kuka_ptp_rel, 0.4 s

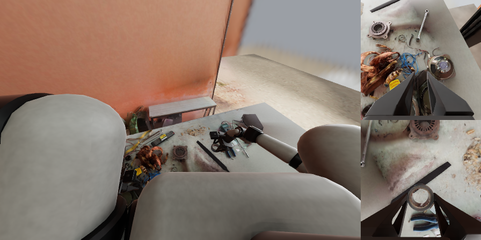R joints -2 57 -25 -116 -15 18 -67, 418 -169 84, -5 43 -90, 100 4 -4, 56. L joints -36 89 -92 -101 6 -30 -20, 197 261 113, 5 -64 -76, -100 -7 0, 27. Torso joints 689. Base. Camera 63 60 692, 70 0 -72, 0 -100 1

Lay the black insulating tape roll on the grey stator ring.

R: PTP_REL {A1 -2.76, A2 -11.96, A3 -11.14, A4 -3.49, A5 -9.27, A6 17.45, A7 1.90}
R: GRIP(50.0)
L: GRIP(28.1)
